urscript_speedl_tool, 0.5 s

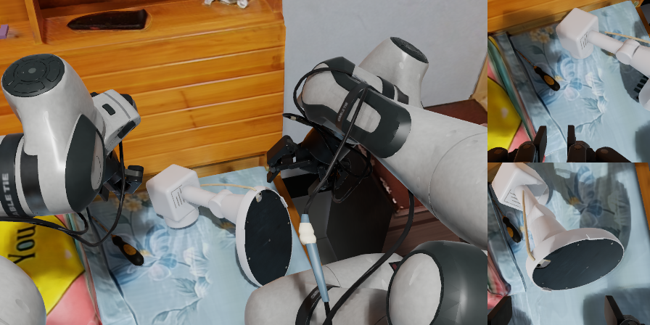R 86 741 723, -46 89 4, 89 46 3, 89. L -220 662 630, 3 93 37, 100 -2 -5, 24. Camera 915, 0 68 73, 100 0 0

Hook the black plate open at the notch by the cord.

speedl(in_tool([-0.010, 0.022, 0.028, 0.18, -0.15, 0.21]), a=5) # right
rq_move(0) # right
speedl(in_tool([0.022, 0.099, 0.030, -0.11, -0.09, 0.23]), a=5) # left
rq_move(185) # left
